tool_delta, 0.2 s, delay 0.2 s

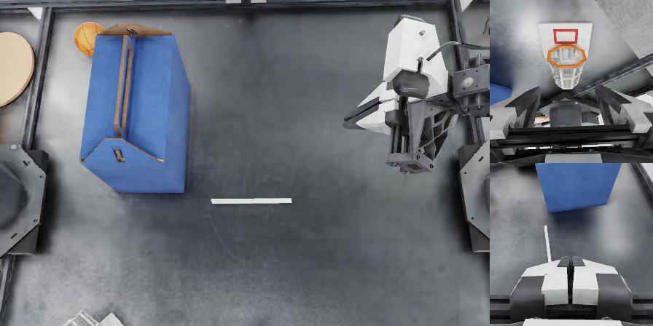R 129 541 229, -67 73 12, 18 0 98, 0. L -245 664 -76, -33 89 32, -72 -2 -69, 77. Camera 781, -2 95 30, 100 2 0

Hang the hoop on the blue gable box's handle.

R500500500500500500500 L501499512502500499501
